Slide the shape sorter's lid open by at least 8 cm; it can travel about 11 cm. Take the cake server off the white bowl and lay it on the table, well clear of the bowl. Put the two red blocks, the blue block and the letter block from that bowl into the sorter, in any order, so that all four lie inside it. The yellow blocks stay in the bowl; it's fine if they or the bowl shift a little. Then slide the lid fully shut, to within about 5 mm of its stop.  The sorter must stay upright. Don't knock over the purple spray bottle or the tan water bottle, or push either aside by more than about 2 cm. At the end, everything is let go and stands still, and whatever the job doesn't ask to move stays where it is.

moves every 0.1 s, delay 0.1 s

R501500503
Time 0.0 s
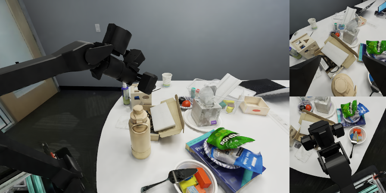C532 R501562362557560556570501428087

R502500510499498501500
R504499522499495501500
R505499533498493501500
R506501544498491501500
R506503553497490502500
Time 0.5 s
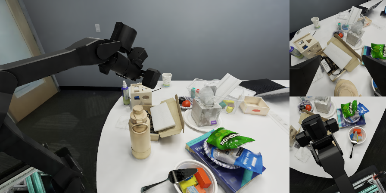C532 R503562372552563558575500433086

R504509562497488502500
R500514568497487502500
R495521572497487502500
R490527575496486501500
R485534575496486501500
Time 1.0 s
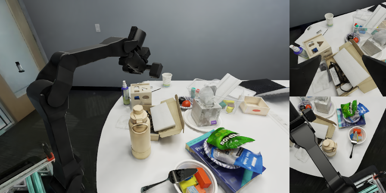C532 R503570405536568564587500451086

R481538571496486502500
R476541566497487502500
R473543560497487501500
R472543552497489501500
R473539543497490501500
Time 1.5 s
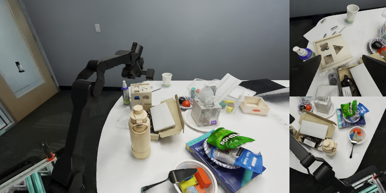C532 R492592438519573566596500472086

R476534532498492501500
R481525523499494501500
R489515513499497500500
R496505505
hold
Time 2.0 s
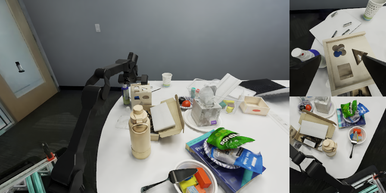C532 R482605451511575565599500483086

hold
hold
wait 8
R501504500499499500460
R502510500498499500460
R500510500498499500460
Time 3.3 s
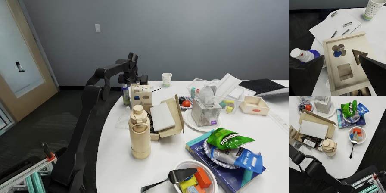C532 R482606451511576564599500483061

R500507500499500500460
R500506501499500500472
R500506501499500500485
R500507500
R500508500
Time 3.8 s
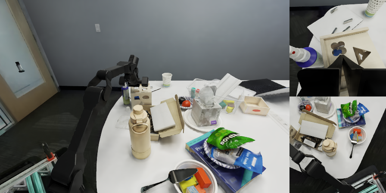C532 R483610451511577563599500483000

R500509500498500500500
R500508500
R499510499497500501500
R499512497496500501500
R505507498499502500500
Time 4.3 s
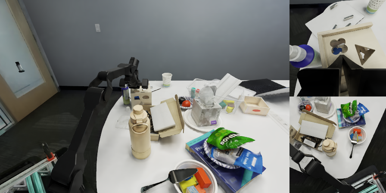C532 R483614451510579561599500483000

R512505499501503500500
R515506499501504500500
R516505500501505500500
R512504500501504500500
R511504500501504500500
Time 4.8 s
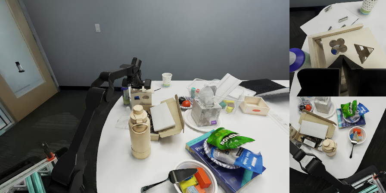C532 R488614451515577562598499478000

R513505499501504500500
R515505500501504500500
R515504500502504500500
R513504500501504500500
R511506500501504500500
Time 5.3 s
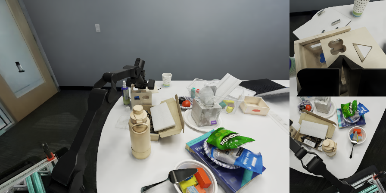C532 R495613451520574564596499471000

R513504500502504500500
R515505499502504499500
R515505500502504499500
R511505500501504500500
R512504500501504500500
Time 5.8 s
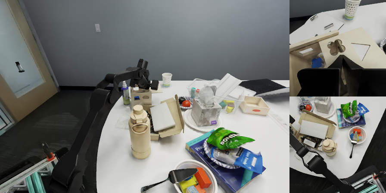C532 R502613452526571566594499465000

R513505500502504499500
R514505500502504499500
R515505500502504499500
R511505500502503500500
R505506499
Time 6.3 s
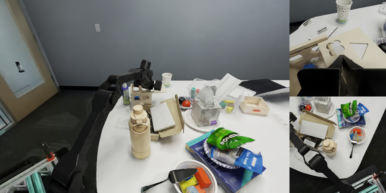C532 R509613452532567567591499458000

R501506499
R499498500500500500500
R500488502502500499500
R499480501504500498500
R500472500505500498500
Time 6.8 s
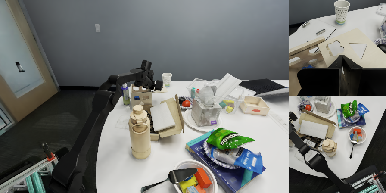C532 R510612452533565568591499458000

R501476493503501499514
R503485486501502500508
R506485473500503500517
R509479463500504500505
R509474459500505500522
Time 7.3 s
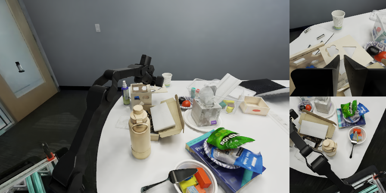C532 R511603447535562570590500455008

R507475459500505500509
R504481468500503500512
R503487477500502500500
R502494489
R500498497
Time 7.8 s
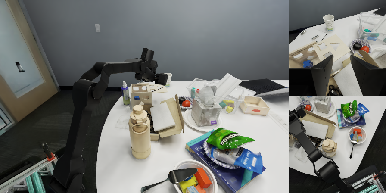C532 R515590429541562567586499449036

hold
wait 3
R503501496500501500500
R512503485499503501500
R524508469498507502500
R534511452497511502500
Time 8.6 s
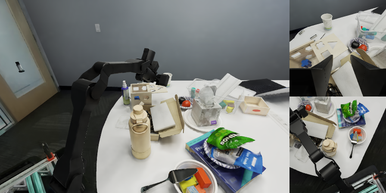C532 R518591425542563565584500446036

R539514438497514502500
R541518425496516503500
R539522413496518504500
R532524405496520505500
R524526399496521505500
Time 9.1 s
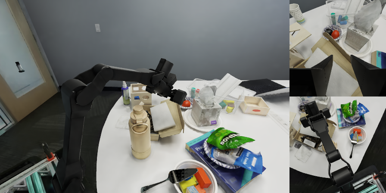C532 R537599389554569549567500426036

R514527398497521506500
R503529400497521506500
R493529405497521506500
R485529414498519505500
R480527424498517505500
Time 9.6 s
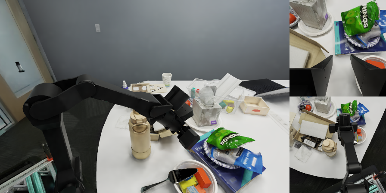C532 R539612340560576524537500407036

R477524437499515504500
R478519451499513504500
R482515465500510503500
R489508480500505501500
R495504492
